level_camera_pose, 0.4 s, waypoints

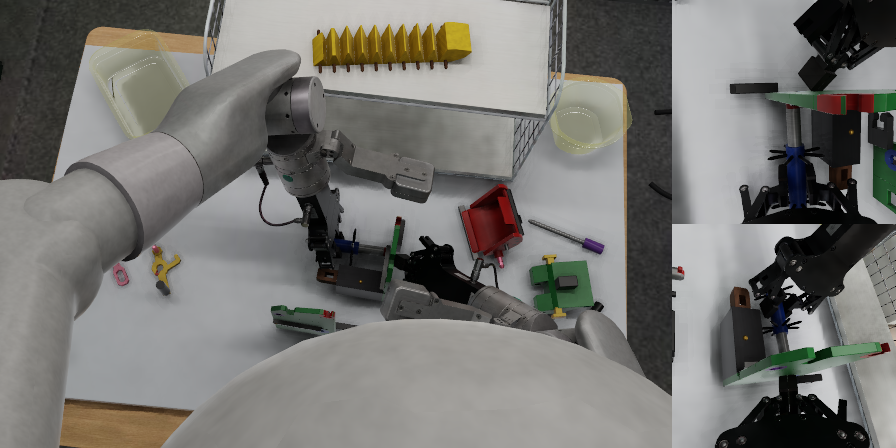R 85 974 277, -60 57 56, 25 -53 81, 0. L -2 989 306, 23 93 -29, -14 -26 -95, 16. Camera 1021, 0 95 32, 100 0 0
R521743319440557556525447581000 L499747327523593471486474405016

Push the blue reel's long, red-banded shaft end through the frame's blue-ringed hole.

L505747326522593470483474405000
